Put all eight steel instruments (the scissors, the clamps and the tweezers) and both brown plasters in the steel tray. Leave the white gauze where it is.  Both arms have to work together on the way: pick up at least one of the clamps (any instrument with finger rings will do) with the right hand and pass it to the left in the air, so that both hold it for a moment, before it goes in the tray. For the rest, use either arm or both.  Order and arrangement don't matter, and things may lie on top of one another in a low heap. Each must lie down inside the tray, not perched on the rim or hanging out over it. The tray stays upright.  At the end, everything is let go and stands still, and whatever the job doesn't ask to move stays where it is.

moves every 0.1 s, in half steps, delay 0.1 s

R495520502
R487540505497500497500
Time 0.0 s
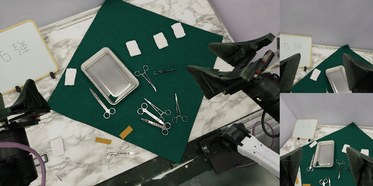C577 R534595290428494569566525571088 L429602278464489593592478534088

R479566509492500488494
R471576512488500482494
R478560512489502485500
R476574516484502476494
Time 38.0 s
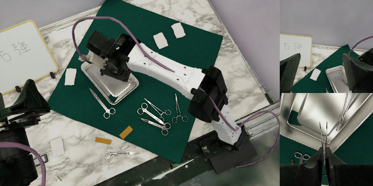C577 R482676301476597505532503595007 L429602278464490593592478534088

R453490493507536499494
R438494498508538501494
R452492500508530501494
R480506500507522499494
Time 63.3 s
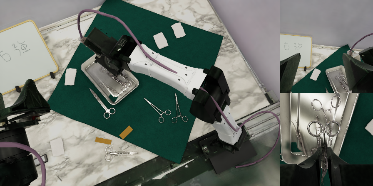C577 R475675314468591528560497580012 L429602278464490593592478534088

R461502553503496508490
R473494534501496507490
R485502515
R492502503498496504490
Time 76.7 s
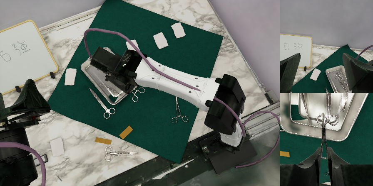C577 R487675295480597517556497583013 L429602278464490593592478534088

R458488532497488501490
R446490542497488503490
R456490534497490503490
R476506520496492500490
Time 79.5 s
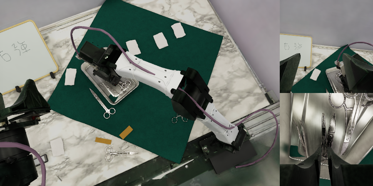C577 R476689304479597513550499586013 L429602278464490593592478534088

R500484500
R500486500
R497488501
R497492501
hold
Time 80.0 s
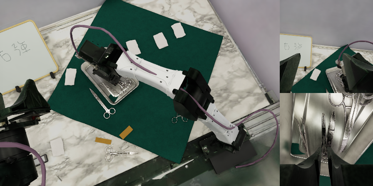C577 R476687304477596514550499586013 L429602278464490593592478534088

R500504500
R499504502
R499504502
R499504502
R499504502
R499504502
R499504502
R499500502500500500514
R499498502500500500513
R500478500500500500512
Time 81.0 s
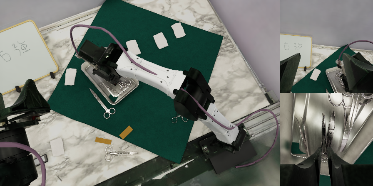C577 R476686304477596514550499586024 L429602278464490593592478534088

R500462500
R520438489499504497500
R543428479497506497500
R574448464493518491500
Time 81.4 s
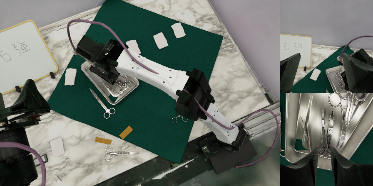C577 R476679304476596515550499586025 L429602278464490593592478534088

R590460455490528492500
R587476458490532492500
R584496464490538492500
R582510469490542492500
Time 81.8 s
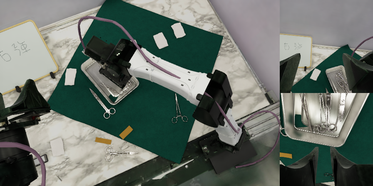C577 R489672296481597512559501581025 L429602278464490593592478534088

R574518472492540492500
R574514472493542495505
R570508473495544496505
R565508475495540496500
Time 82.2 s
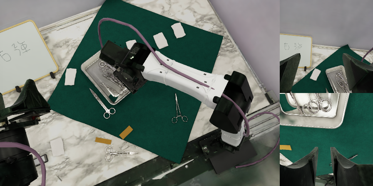C577 R501673290488599509573503569030 L429602278464490593592478534088

R569508475495542496500
R574514472493544495500
R572518472494540493500
R576516469492542492505
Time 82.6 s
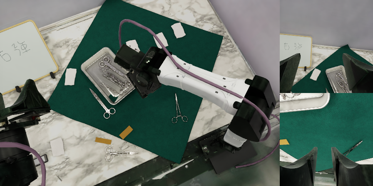C577 R512673286492599508584503554030 L429602278464490593592478534088

R575514466492542492505
R571516469492538492500
R577518465490540492500
R579520461489542491500
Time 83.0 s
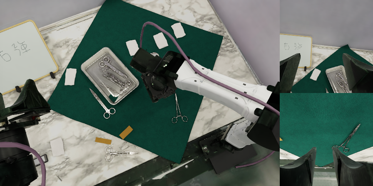C577 R521673281494600506592503539034 L429602278464490593592478534088

R574524462489538489500
R570530462489534491500
R560534466490528492500
R560538466490524492500
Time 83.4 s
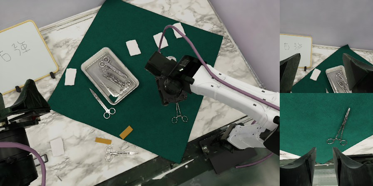C577 R531674277498600504597501524034 L429602278464490593592478534088

R548536472492520494500
R535530478493516495500
R524532484495512496500
R516534487495508496500
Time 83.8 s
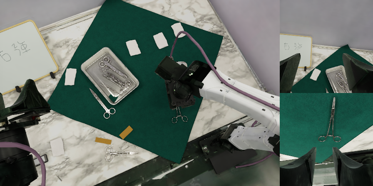C577 R537677274500600503599500517034 L429602278464490593592478534088

R515538489495506496500
R515536491495506496500
R513536490495506496500
R513536490495506496500
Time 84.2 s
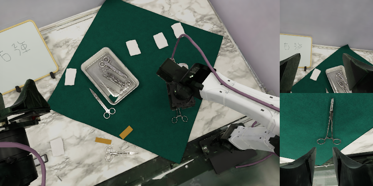C577 R537680274499600503599500516034 L429602278464490593592478534088

R513534490495504496500
R513528490493504495500
R511522489493504495500
R511520489493504495500
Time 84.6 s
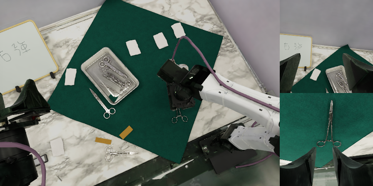C577 R538682274499600503599501515034 L429602278464490593592478534088

R512520488493504495500
R514520488493504495500
R513518490493502495500
R508512492495502496500
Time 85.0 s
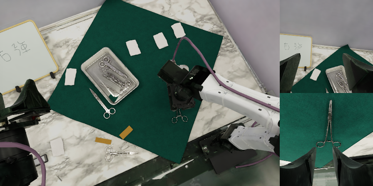C577 R539683273500600502599500514034 L429602278464490593592478534088

R503508497
R502508496
R502504496
hold
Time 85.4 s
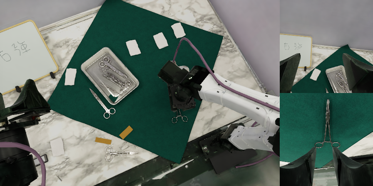C577 R539684273501600501599499513034 L429602278464490593592478534088

hold
hold
R506514496
R510526496
R514534493
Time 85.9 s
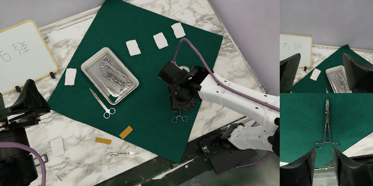C577 R540686272501600500599499513034 L429602278464490593592478534088

R508528497
R498522504
R495518507
R495520507
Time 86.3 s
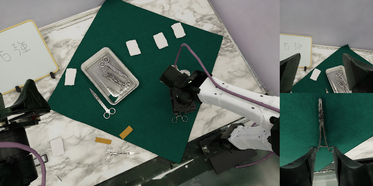C577 R541690271502600500599498513034 L429602278464490593592478534088

R498518506
R498518506
R498516506
R498514506
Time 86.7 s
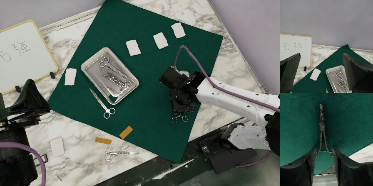C577 R541692271501600500599499513034 L429602278464490593592478534088

R498508504
R498504504
R498504504
R499504502
R499504502
R499504502
R499504502
R499504502
R499504502500498500466
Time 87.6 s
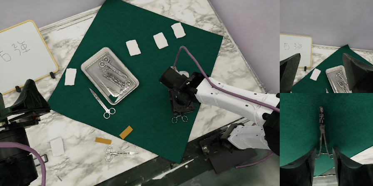C577 R541693271501600500599499513034 L429602278464490593592478534088

R499504502500498500466
R502504501501498498477
R501500503500500500484
R501498503502500501484
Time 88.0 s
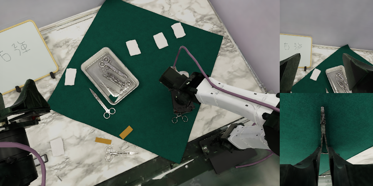C577 R541693271501600499599499513017 L429602278464490593592478534088

R501500503500500500484
R501490503 L506508507497504507500
R501482503 L512516514494510515500
R499460502 L522528524491516527500
R498440504 L532540533489524537500
R492412503499496513490 L537550535489528543500
R485390505498496525490 L540552534489532547500
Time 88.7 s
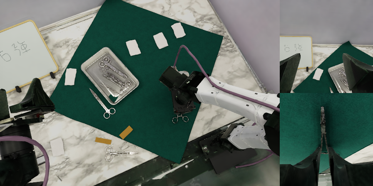C577 R541690271501600499599499513017 L432607282472491596596491527088

R488404502496494524490 L533532525494526536500
R485412494493492532490 L534526523496528540493
R479422487486488538490 L533528520499528543493
R469422485484486548490 L536540522500532548491
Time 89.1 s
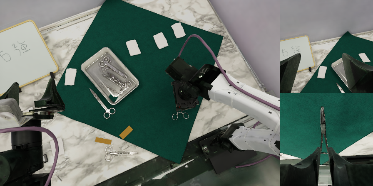C577 R539679273487599497598513513017 L437612285486491599598509515082

R457414489485486557490 L536550522498532551500
R444412490487484562490 L538546518500534552494
R436414486486482564490 L538540514504534552500
R429418488488482566490 L539536510509536551495
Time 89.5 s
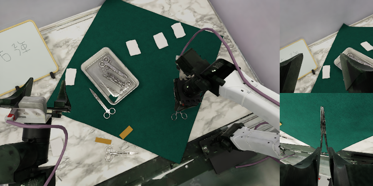C577 R535672272465593488592536513017 L442620288503494600595531499075

R424418490489482569490 L538538507511536552500
R420420495490484570490 L539540505513538553495
R416422498492486572490 L540538502513538551500
R415428497492486572490 L542536498516538550494
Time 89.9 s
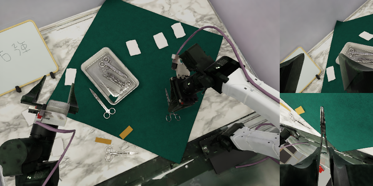C577 R526665270443580479579560514017 L448627289521494598585551484070

R415434495490486572490 L544536494519538549500
R417440491486486570490 L543536490520538550494
R417442491484486569490 L541538485521538548500
R416438493483486571490 L543536481524538547494
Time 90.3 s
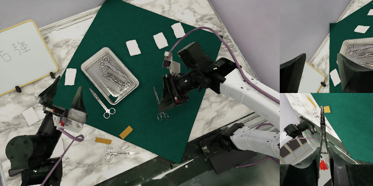C577 R517660271425560473559580512017 L454633289539495592568569475064

R415434491485486572490 L542536476525538545500
R416430489487484573490 L546536474527540544494
R417426487489484573490 L545536471528540542500
R416422489491484574490 L544536466531540541493
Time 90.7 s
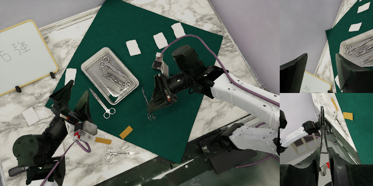C577 R506658270412535467536593504017 L460639286556495583548583472058

R417420487493484573490 L545536465531540539495
R411420480497484564490 L546534458534540538493
R406422472502486557490 L546532456535540536500
R428428470504488547490 L549532451536540532493
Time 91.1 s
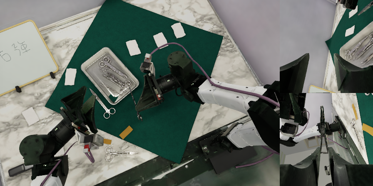C577 R495656269408514463516599498017 L466644281571495570528593478050

R455432479507492535490 L549532449537540531495
R478432500512500529490 L551532445536540528495
R488442508512502522490 L554530444536542528500
R491454507510502517490 L555524447536538524500
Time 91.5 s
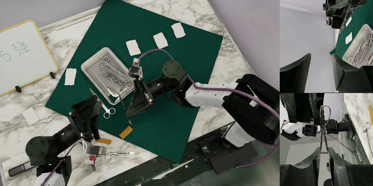C577 R491652265409505458507600497017 L472647276582495556512599490045

R491460507510502513490 L555524451531536519500
R491466507510502513490 L561524469521526513500
R493472506509500510490 L559518488512518507500
R497478503506500507490 L552512500505510504500
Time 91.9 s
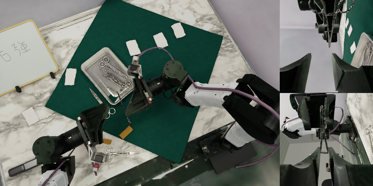C577 R490649266409502459502600500017 L481649271590495543504600502045

R499488502 L539510510
R501494498 L525504517
L519502521
R500504500 L517502522
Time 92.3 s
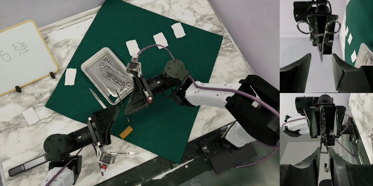C577 R490647266409500459500600502017 L487650271592496539503600503045

R500506500 L515504521
R500504500 L515502521
R500506500 L516504520
R500504500 L512502518
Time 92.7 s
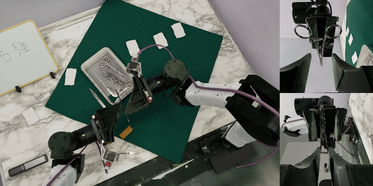C577 R490647266409500459500600502017 L489650272592495540503600504045

R500504500 L507504514
R500504500 L503504514
L502506512
L502506512
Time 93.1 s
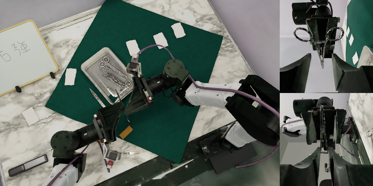C577 R490647266409501459501600501017 L490650273591495540503600504045

L502506510
L501504509
L501504507
L500504504
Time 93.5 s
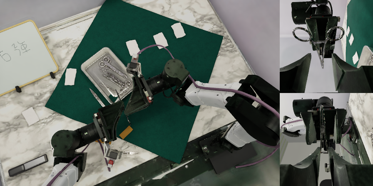C577 R490647266409501459501600501017 L490650274591495541503600504045

L501506503
L500506500
L500504500
hold
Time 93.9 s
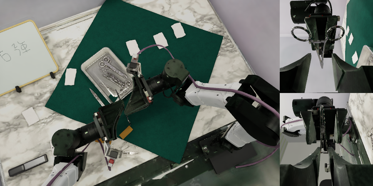C577 R490648266409501459500600501017 L490650274591496541503600503045

hold
hold
hold
L500498500500500500460
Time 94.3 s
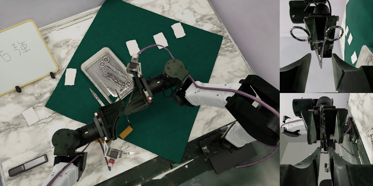C577 R490648266409501459500600501017 L490651274591496541503600502045

L500498500500500500460
L500500500500500500469
L500502500500500500490
L501502498500500500490
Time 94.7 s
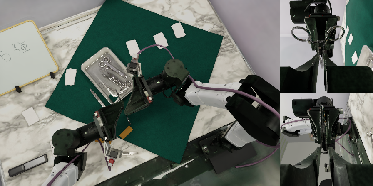C577 R490648266409501459501600501018 L490650274591496541503600503011

L500502500500500500490
L501502498
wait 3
R500500500500500500518
R500500500500500500518
R500500500500500500517
hold
hold
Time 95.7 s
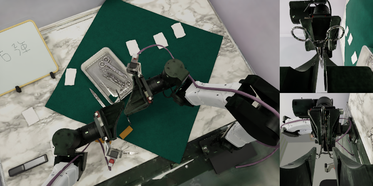C577 R490648266409501459501600501034 L490651274591496541503600503011

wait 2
R520500508
R542500520
R560494538500514500500 L487508516497498503490
R575488549500524500500 L477516534492496508490
R568480546500534500500 L470522546483492519490
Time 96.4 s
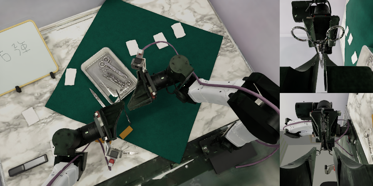C577 R495648273406501466501600500034 L490652275591498542502600502011

R552470546502538501500 L467524553473488528490
R536472550500542500500 L467524547466486534490
R528480557495548496500 L468526536460484538490
R523486564493552495500 L466534529453484539490
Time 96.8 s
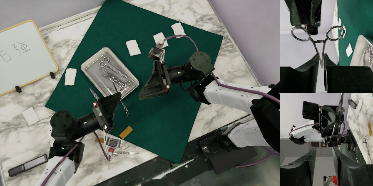C577 R502641280401499484498600505034 L486653284588513546489599492011

R523488570492556494500 L463544526449482539490
R520488571492556494500 L464546520449482539490
R521490574489558495500 L465548516449482539490
R521492574489558495500 L468552515446482540490
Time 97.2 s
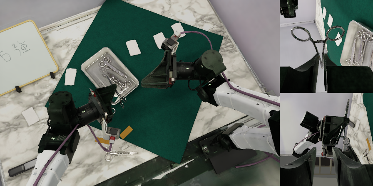C577 R504636290400498509499600506034 L481655290578537550473593473011

R522494576489558495500 L470554516446482540490
R525494575489558495500 L471548512450482542490
R525494575489556495500 L469544511452484543490
R527490576491548496500 L466542508454484544490
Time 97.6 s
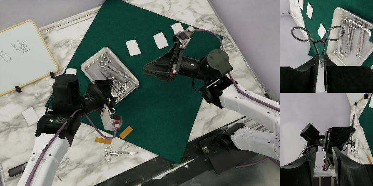C577 R505633300406499534500600504034 L477661296564561546460578452011

R526484578493540497500 L466540510454484544490
R519486558494526498500 L465540505454484544490
R513486536498516499500 L466538503454486544490
R507498514496508498500 L465536501456486544490
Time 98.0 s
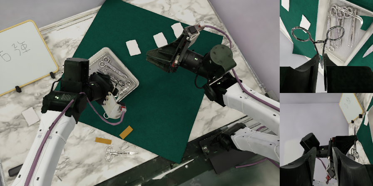C577 R507631309412500547502600503034 L473666301546580538450559437011

R504504506496504498500 L463536500455486546490
R505502504 L463538495455484546490
R505500504 L462538493453484545490
R503500503 L462544488453482545490
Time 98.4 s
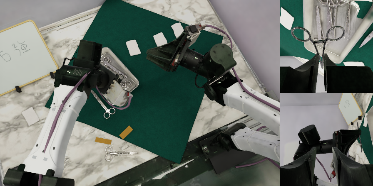C577 R508631310412501548502600502034 L469671307526593526443537427011

R503498503 L459548485452480547490
L462556476459482537490
R501496498 L467558465465486527490
R501494498 L473552456471490518490
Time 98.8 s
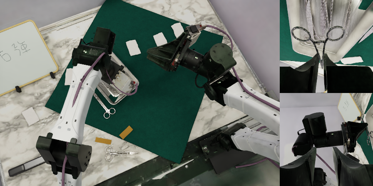C577 R508632310413502549503600501034 L466680310507599514443515419011

R501494498 L480532466480492511490
R501494498 L486520477486494507490
R501496498 L491522479488496504490
L493522480488496504490
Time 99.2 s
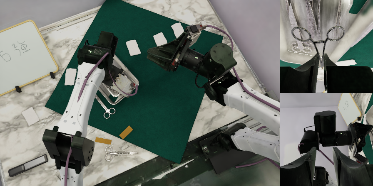C577 R508631310413502549503600501034 L464684309503600509444509418011

L495524481488496502490
L495526481488496502490
L495528481488496502490
L496530479487496501490
